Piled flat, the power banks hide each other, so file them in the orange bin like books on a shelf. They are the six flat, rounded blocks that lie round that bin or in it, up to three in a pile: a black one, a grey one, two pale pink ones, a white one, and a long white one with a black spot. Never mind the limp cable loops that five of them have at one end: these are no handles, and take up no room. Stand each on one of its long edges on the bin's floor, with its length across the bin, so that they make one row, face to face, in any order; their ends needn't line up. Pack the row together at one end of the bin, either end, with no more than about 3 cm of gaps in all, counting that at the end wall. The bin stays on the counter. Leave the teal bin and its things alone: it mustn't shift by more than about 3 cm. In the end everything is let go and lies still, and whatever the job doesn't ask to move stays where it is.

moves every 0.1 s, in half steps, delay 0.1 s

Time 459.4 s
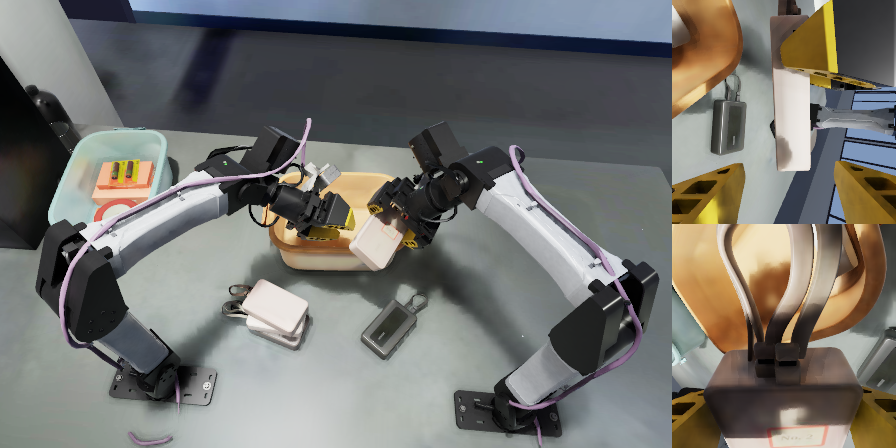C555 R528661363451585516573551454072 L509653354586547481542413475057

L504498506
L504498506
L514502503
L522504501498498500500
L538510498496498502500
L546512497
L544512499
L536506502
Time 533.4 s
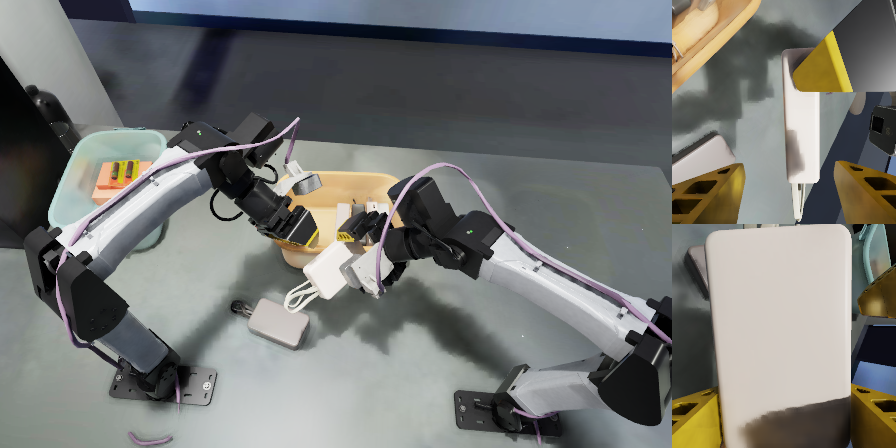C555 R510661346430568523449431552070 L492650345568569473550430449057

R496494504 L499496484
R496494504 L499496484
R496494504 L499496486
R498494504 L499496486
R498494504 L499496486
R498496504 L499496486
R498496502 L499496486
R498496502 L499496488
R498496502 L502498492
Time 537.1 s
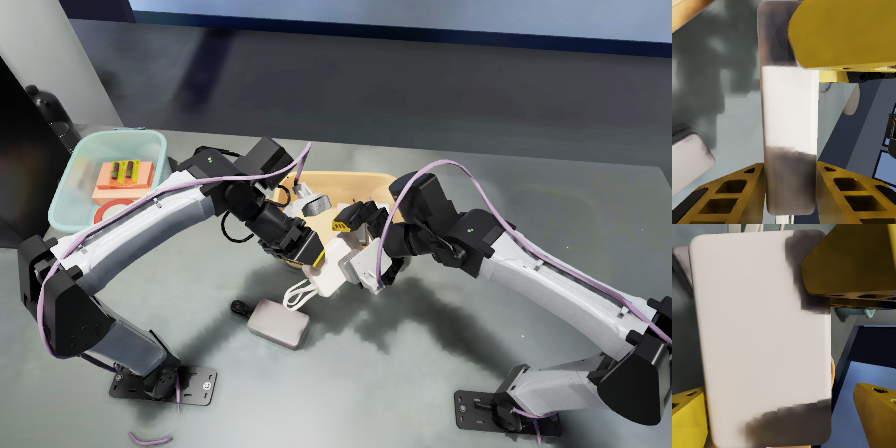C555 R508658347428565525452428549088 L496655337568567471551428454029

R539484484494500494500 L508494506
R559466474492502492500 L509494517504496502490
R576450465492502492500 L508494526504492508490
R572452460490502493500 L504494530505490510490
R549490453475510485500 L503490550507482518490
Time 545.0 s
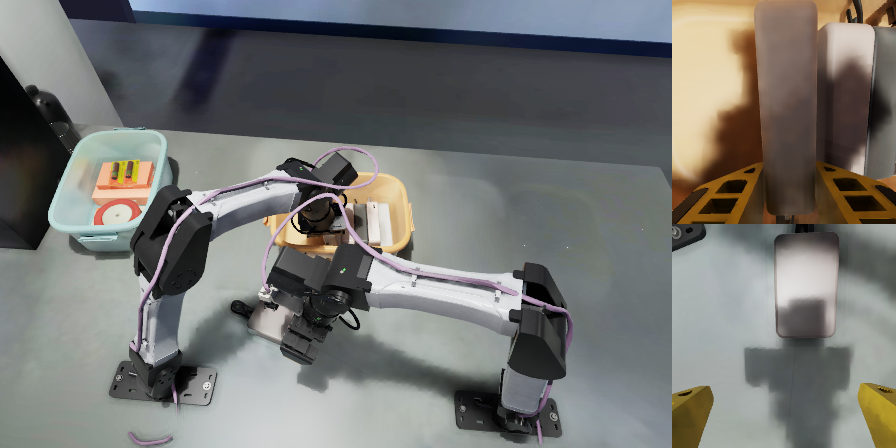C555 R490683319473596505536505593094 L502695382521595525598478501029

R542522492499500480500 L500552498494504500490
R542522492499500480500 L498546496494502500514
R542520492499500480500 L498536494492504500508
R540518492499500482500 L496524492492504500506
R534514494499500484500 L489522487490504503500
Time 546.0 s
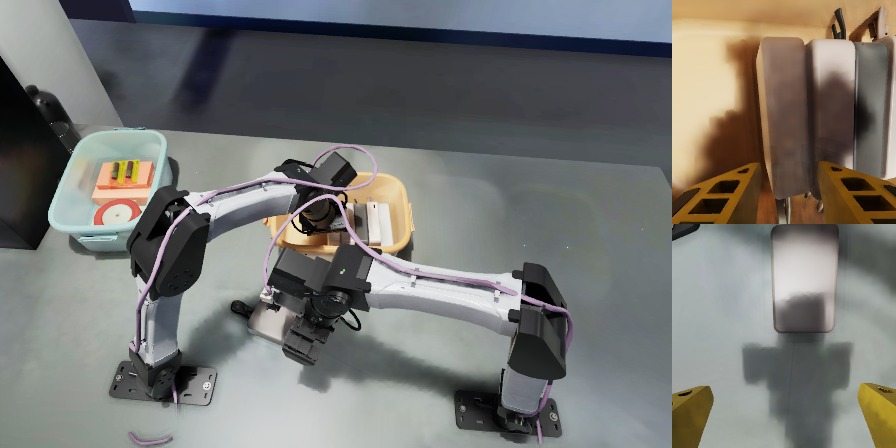C555 R492684319475597505536504593094 L504694383524592529597474500036

R516498497 L470480470483506509500
R509494512499498490500 L458468468480512505506
R501488524499498484500 L446460465476516503506
R498486528499498482500 L444470465474518504500
R500520534499498476500 L440470464472524500509
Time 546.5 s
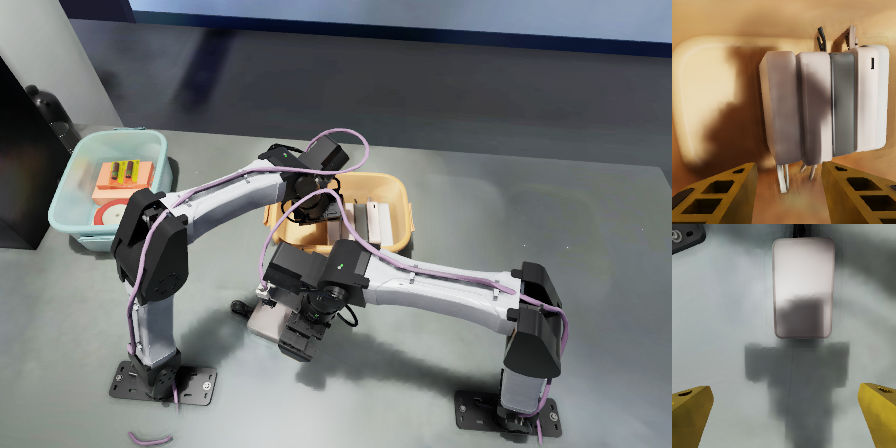C555 R489680321474596505536504593094 L500682383528592529596471498041

R510548531496498470500 L441478459470528498509
R510558529496498468500 L441482455468530496505
R513546521498498474500 L457496458472526498500
R517538511499496480500 L465500458472524498508
R518534505499496486500 L473504458472524498508
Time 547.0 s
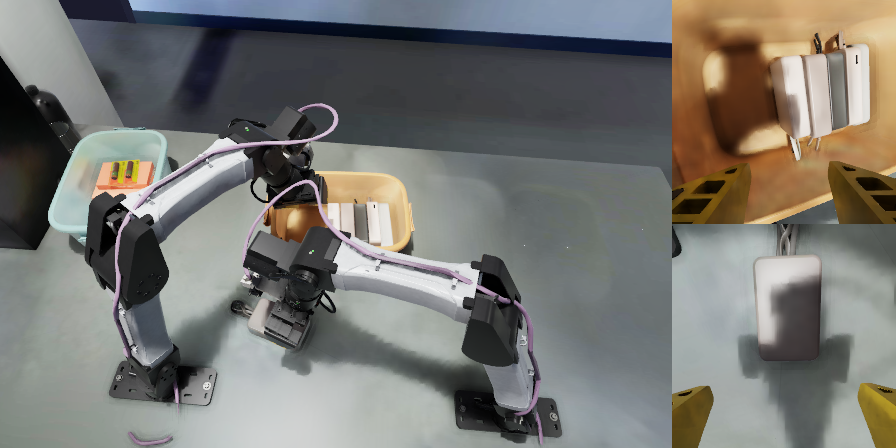C555 R484685326481598505537502593094 L491671383536591522593466490051

R514538505499498488500 L472504464474522498505
R514542505499498488500 L472504466476518497500
R516546505497498486500 L476508465478516499500
R516546505497498486500 L482508465478516499500
R516546505497498486500 L484508467478514499500
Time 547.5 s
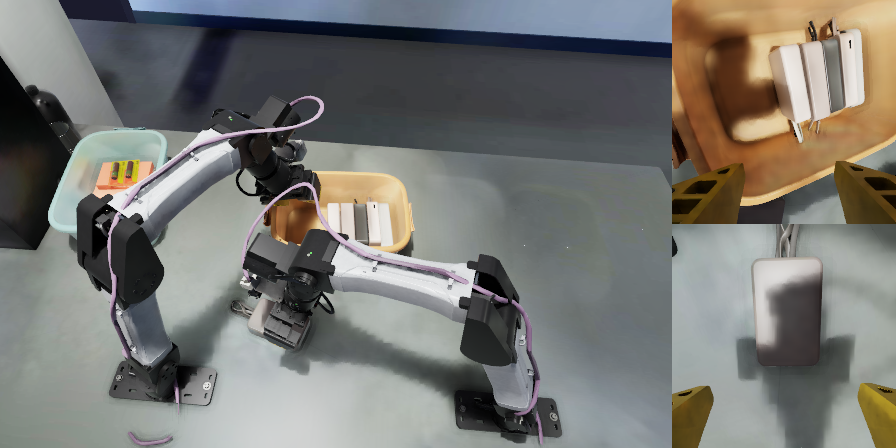C555 R483687327481598505536502593094 L487667381540590515591462484057

R516544503497498486500 L482508469478514497500
R516544503497498486500 L482510471478512497500
R518542503497498486500 L484514471478512499500
R522538503497498486500 L490516471480510501500
R522534501497498486500 L494520472480508501500
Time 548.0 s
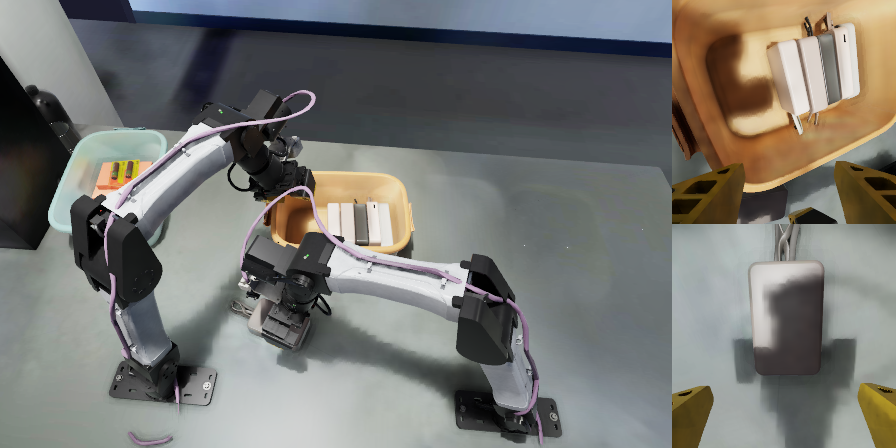C555 R482690327480598505536502593094 L484664381542590512590460481057

R522530501497498486500 L494522472480506501500
R524528501499498486500 L494522474480506501500
R524530501499498484500 L494522474480506501500
R524530501497498484500 L495522476482506501500
R524528501497498484500 L495522476482506501500
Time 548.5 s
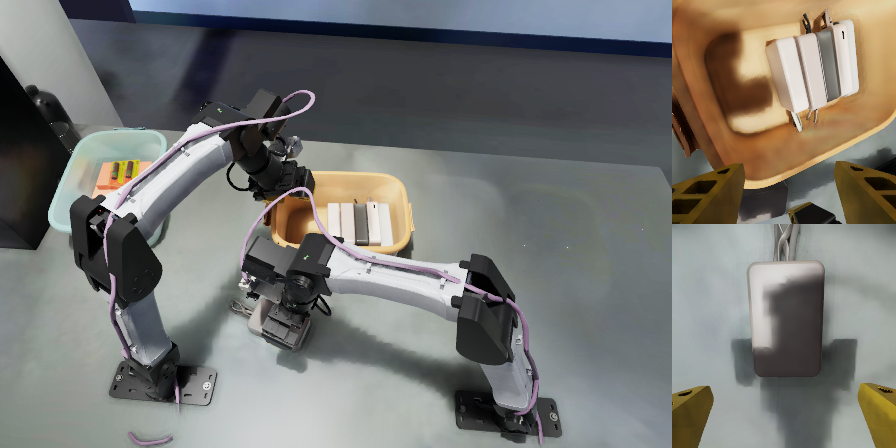C555 R482690328480598505536502593094 L484664380542590511590460480057

R524528501497498486500 L495524476482506501500
R524526501497498486500 L495524476482504501500
R524526499497498486500 L495524476482504501500
R524526499497498486500 L495524476482504501500
R524526501497498486500 L495526476480504501500
R524526501497498486500 L495528478480504501500
R524526501497498486500 L495526480482504503500
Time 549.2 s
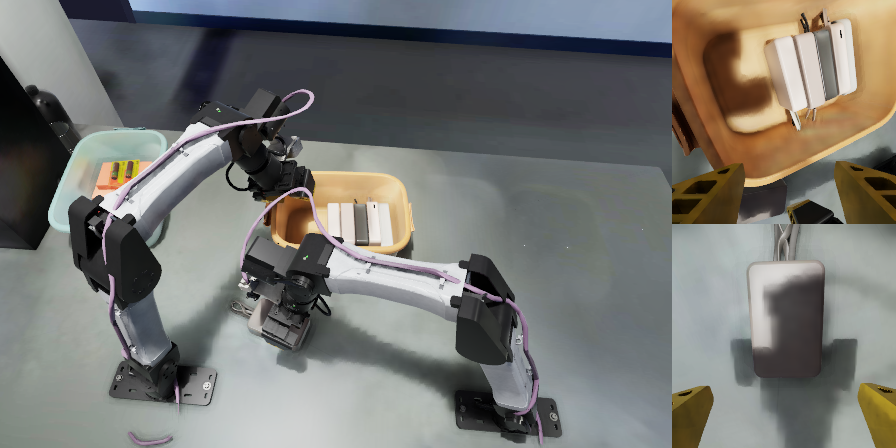C555 R482691328480598505536502593094 L484663380543590511589459480057

R524526501497498486500 L495526482482504503500
R524526501497498486500 L495526482484504503500
R522526499497498486500 L497526484484504503500
R520520497497498488500 L497526484484504503500
R516512497499500490500 L497526484484504503500
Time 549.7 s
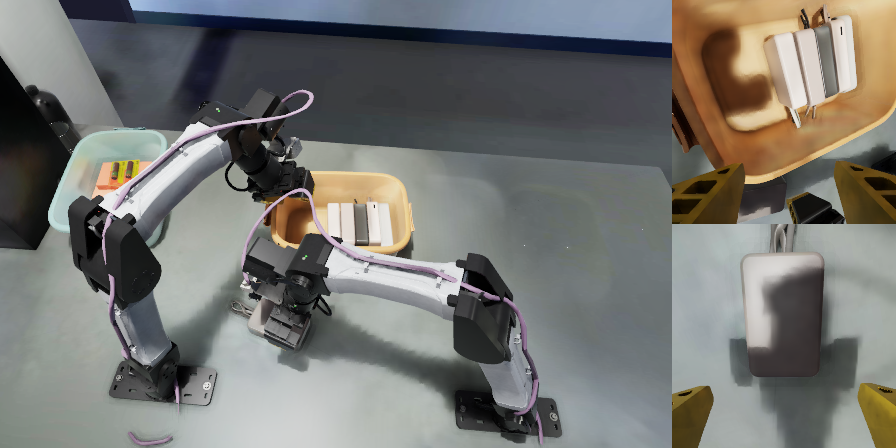C555 R483693328483598504536502593094 L484664379543590510589459480057

R512504497500500494500 L497526484484504503500
R508502500 L497526484484504503500
R508502498 L497526486484504503500
R508502498 L497524488486502503500
R506502498 L498522492490502503500
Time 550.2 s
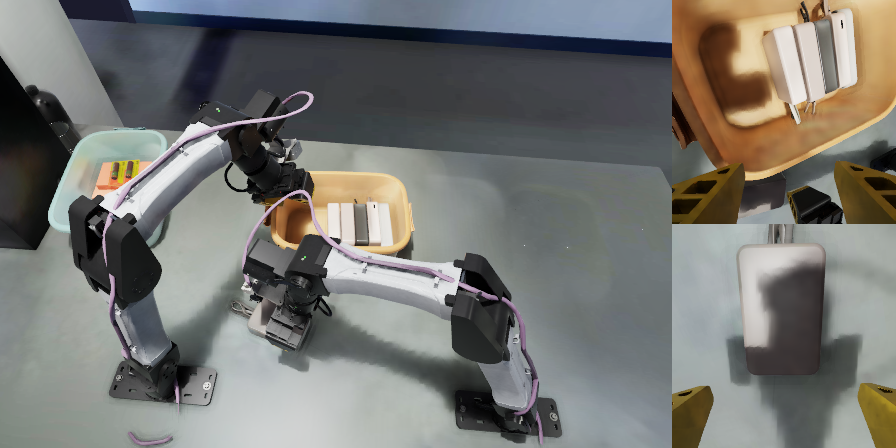C555 R484693328484599504535502594094 L484664378543590507589459481057

R506502498 L498518494492502502500
R506502498 L498518496492502502500
R504520498 L498518496492500502500
R502536498 L498518496492500502500
R498560498502502498500 L498518496492500502500
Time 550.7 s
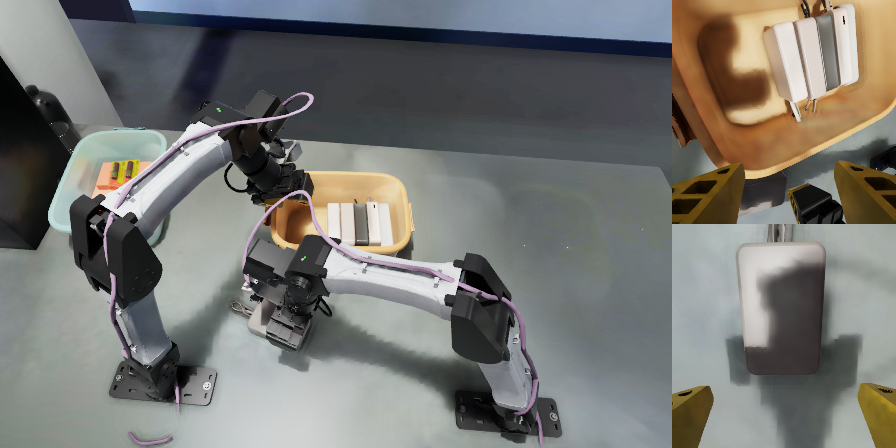C555 R485694328485599504535501594094 L484664378543590506589459480057

R490568499 L500518496492500502500
R482558501504502504500 L500518496492500502500
R476544505504502506500 L498518496492500502500
R474532506504502508500 L498518496492500502500
R478528503502502508500 L500518496492500502500
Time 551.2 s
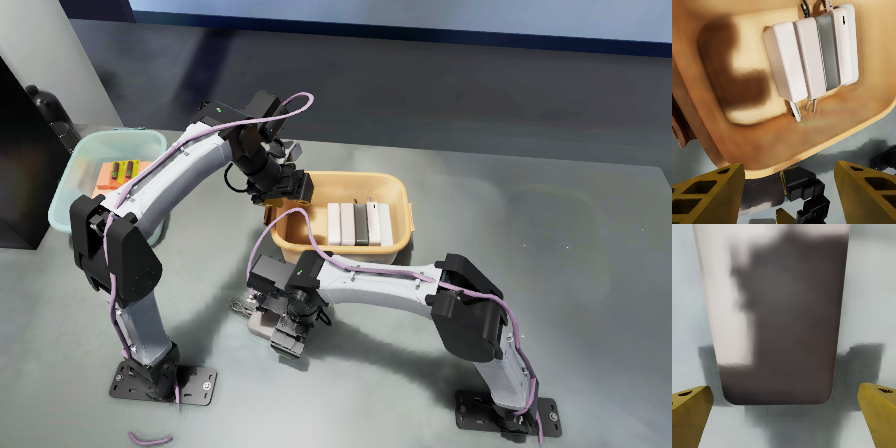C555 R485706328488599504536500593094 L484664378543590506589459480057

R484526501502502506500 L500518496492500502500
R486522499 L498518496492500502500
R486520499 L498518496492500502500
R488518499 L498518496492500502500
R490520499 L498518496492500502500
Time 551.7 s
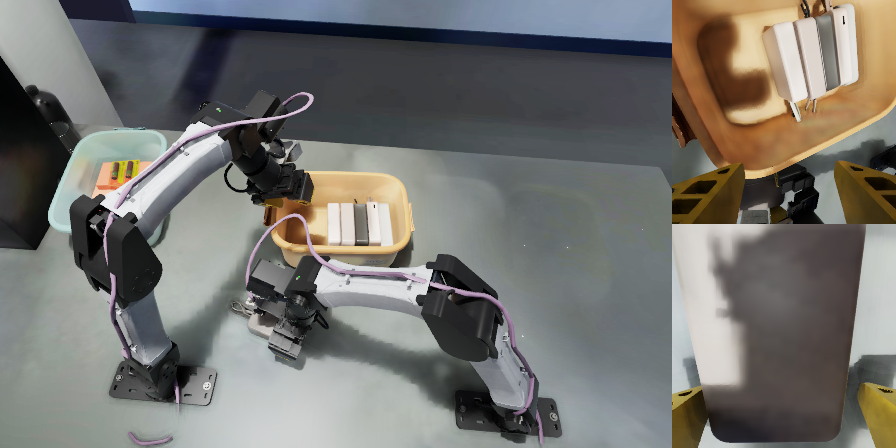C555 R484711329486599505536500593094 L484664378543590506589458480057

R490520499 L498518496492500502500
R492514498 L500518498494500502500
R492508496 L500514498
R494504496 L500510496
R494502496 L500508496
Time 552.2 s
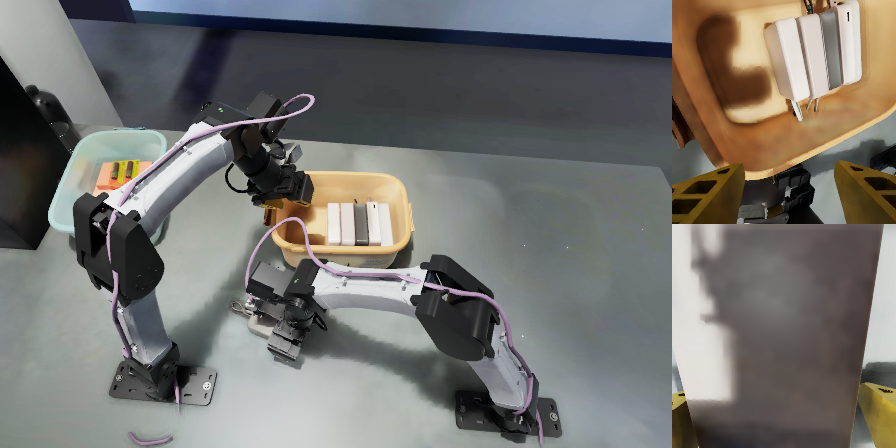C555 R483713329486599505536500593094 L484666378543590505589459481057

R496502496500502502460 L500508496
R496502496500502500460 L500506498
R496502498500502500460 L500506496
R496502498500502500460 L500504498
R498502498500502500460 L500504498
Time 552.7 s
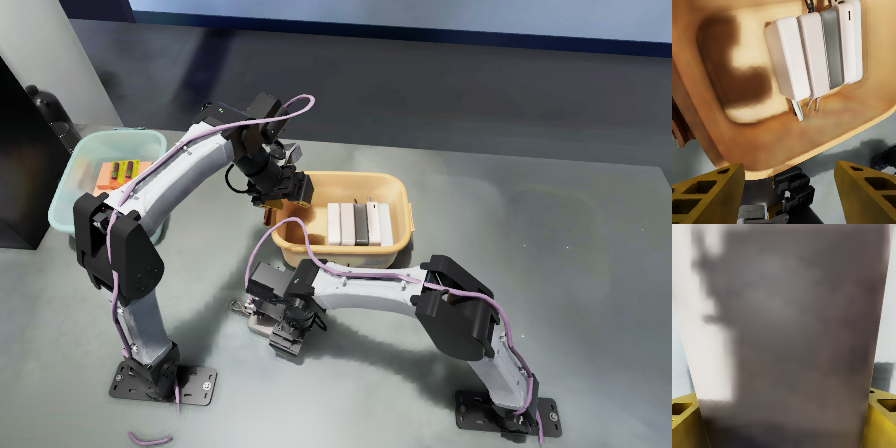C555 R483713329486599505535501593075 L484666377543590504589459482057

R496502496500502500460 L500504498
R496502496 L500504498
R496502496 L500504498
R496502498 L500504498
R496502498 L500504498
R496502498
R496502498
R496502498
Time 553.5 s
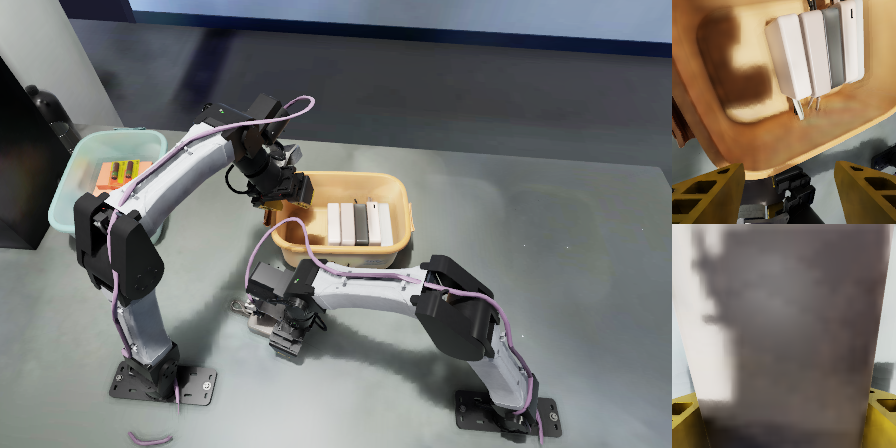C555 R483713329486599505536501593075 L484667377542591504589459482057

R496502498
hold
hold
hold
hold
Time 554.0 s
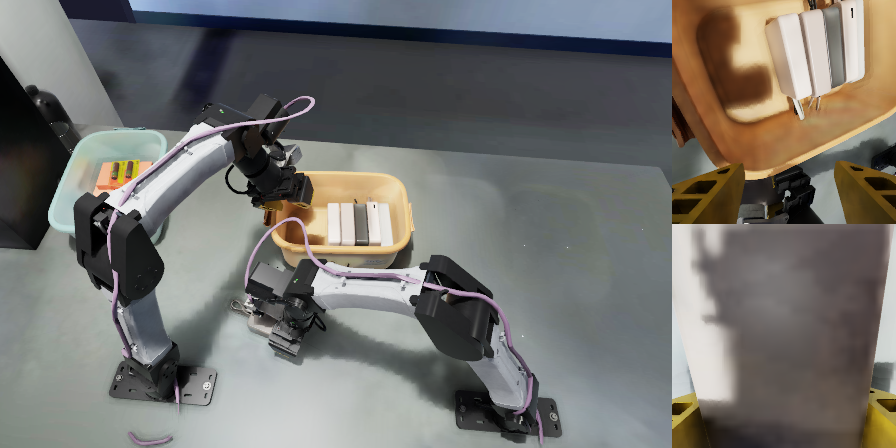C555 R482713329486599505537501593075 L483667377542591504589459482057

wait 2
R500472500
R500444504498500502490
R504416506498496504490
R504388508500490508490
R501380510503488512490
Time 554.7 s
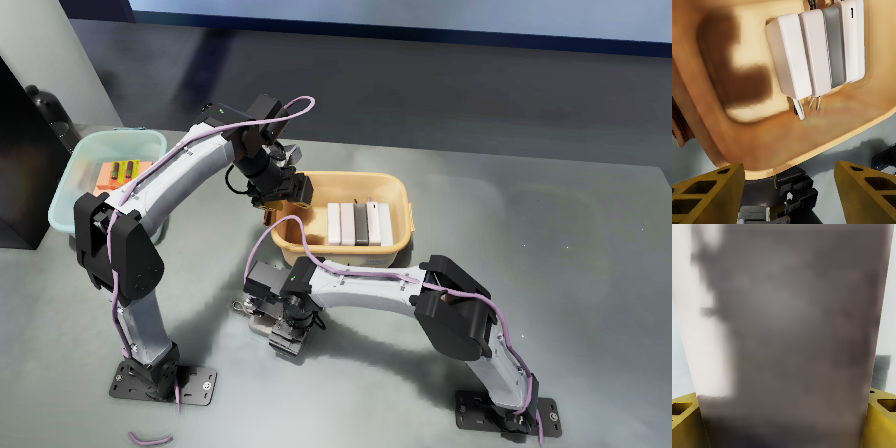C555 R484711328490599504536501593075 L483667377542591504589459482057

R505374518509476521490
R513374523514464527490
R522374529518454531490
R522380533520450535490
R518390533524446537490
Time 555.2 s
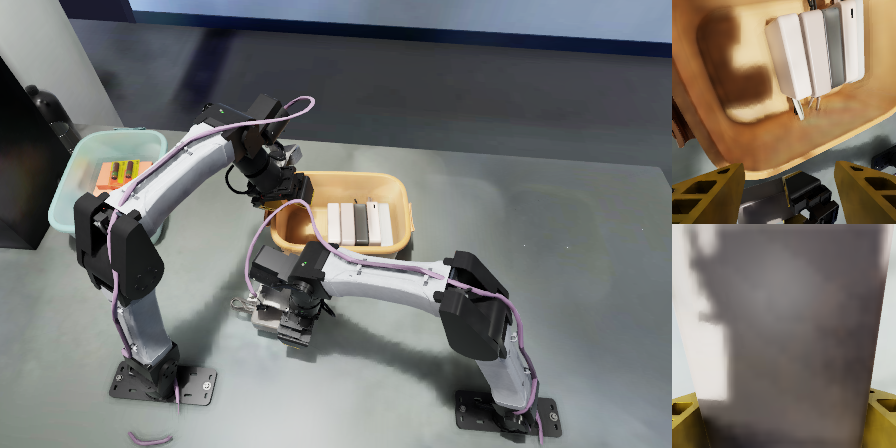C555 R487700330487599505521498598075 L484667377542590504589459482057

R512398529524444537490
R508396530526444536490
R504394530528444538490
R504392530530444540490
R506390530532444540490
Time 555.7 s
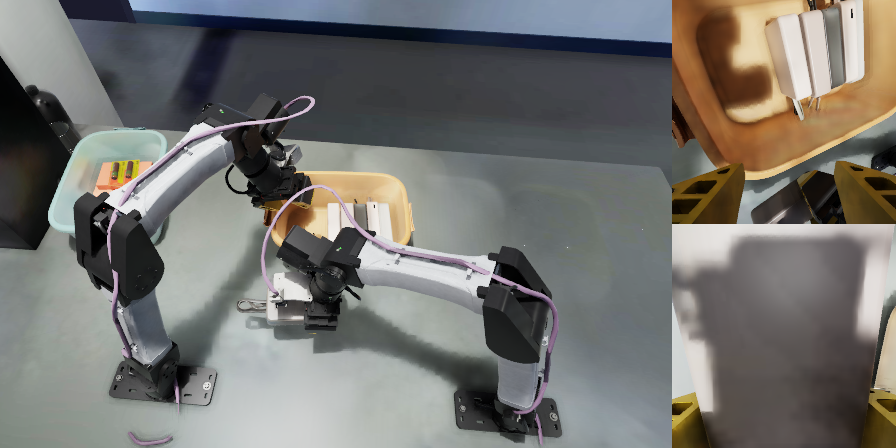C555 R494693335477597508492490599075 L484667377542590504589459482057

R506390528534444540490
R506390528536444540490
R506392526536444540490
R506392526538444540490
R506392526540444540490
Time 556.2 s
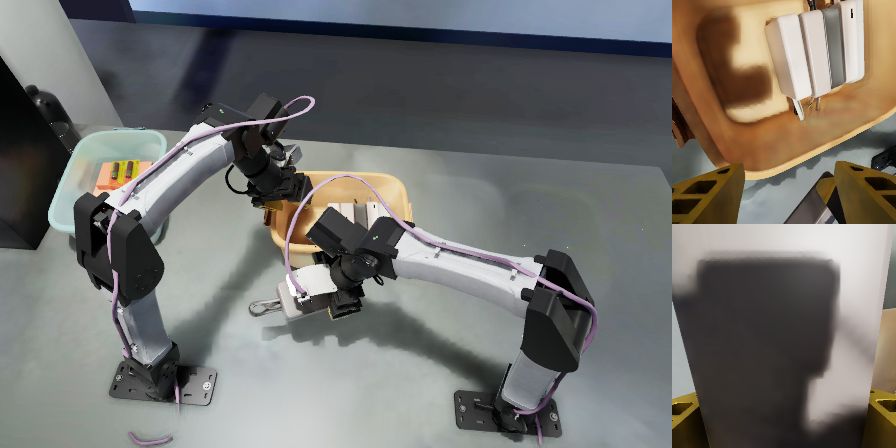C555 R500685339465593512465475590075 L484667377542590504589459482057

R505390524542444540490
R505388524544446539490 L503486478498506496500
R505388522546446539490 L503474458495512490500
R505392518544450537490 L504458434493516484500
R503396516540454536490 L503442418493520478500
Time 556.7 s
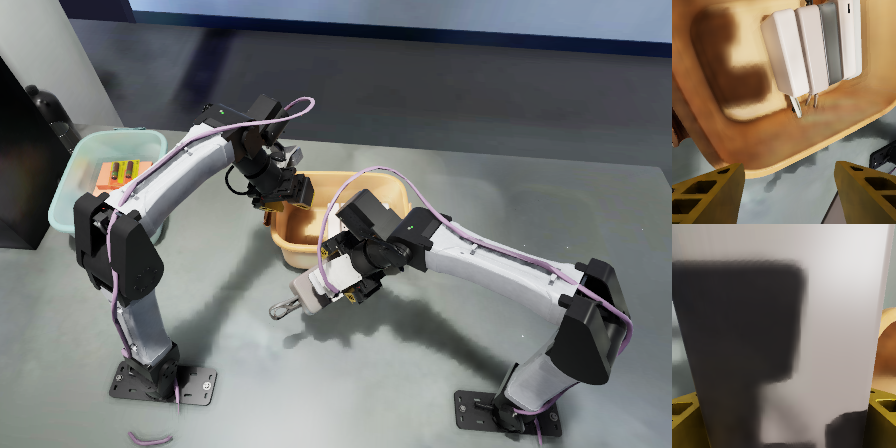C555 R505677345453587516445457571075 L484666375544590501588457480057

R501400514538458534490 L504432408493522476500
R501402512538462534490 L508432403492524474500
R503404510540462534490 L508436403490524475500
R504402508540464534490 L506440403490524475500
R496408504532470532490 L506440403490522475500
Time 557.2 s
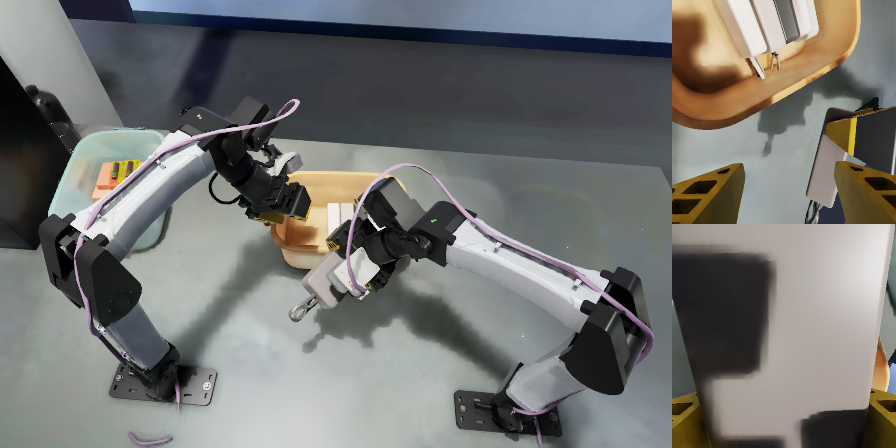C555 R509672348445581518435444552075 L485656360556582492578444472057

R490416501526478531490 L506444407492522474500
R486424497520484529490 L507448415493520476500
R488428497516488527490 L506456430493516480500
R490428497516490527490 L513478447493512484500
R490428497514492527490 L518494461495508488500
